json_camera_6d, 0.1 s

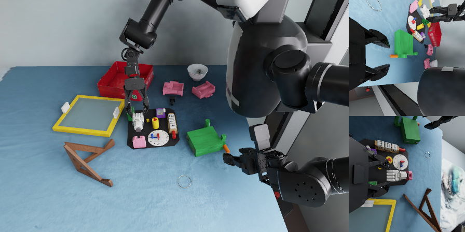R -159 -2 946, 6 98 21, -99 8 -9, 46. L 224 141 834, -24 -6 97, 95 -21 22, 59. Camera 724, 0 -73 -68
{"right": {"position": [-0.159, -0.002, 0.946], "rotation": [0.100, 0.200, -0.975, -0.993, 0.077, -0.086], "gripper": 0.046}, "left": {"position": [0.224, 0.141, 0.834], "rotation": [-0.193, -0.975, -0.110, 0.951, -0.213, 0.224], "gripper": 0.059}}

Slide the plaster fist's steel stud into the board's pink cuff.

{"right": {"position": [-0.157, 0.007, 0.937], "rotation": [0.099, 0.200, -0.975, -0.993, 0.076, -0.085], "gripper": 0.000}, "left": {"position": [0.224, 0.141, 0.834], "rotation": [-0.192, -0.975, -0.110, 0.951, -0.213, 0.225], "gripper": 0.060}}
